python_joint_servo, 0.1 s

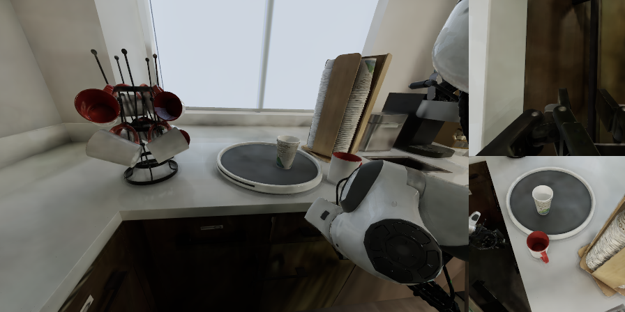R joints -1 22 27 -150 -88 122 54, 378 40 -71, 37 -64 -67, -65 33 -68, 31. Camera 271 494 326, 74 -53 -41, -57 -82 3
arm.servo_j([-0.009, 0.376, 0.475, -2.626, -1.537, 2.125, 0.936])
arm.gripper.move(0.031)

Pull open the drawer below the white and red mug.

arm.servo_j([0.035, 0.496, 0.458, -2.582, -1.619, 2.078, 1.069])
